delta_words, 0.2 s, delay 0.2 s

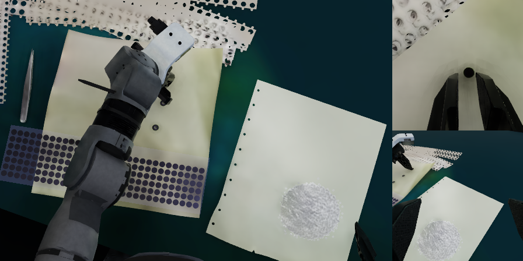R 261 785 41, -32 26 91, 95 6 32, 82. L -49 943 299, 26 93 25, 71 0 -71, 16. Camera 960, 0 98 21, 100 0 0

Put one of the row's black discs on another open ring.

R right 0 L left 18 up 12 near 16 tipnear 1 cw 7 tipleft 3 open 5
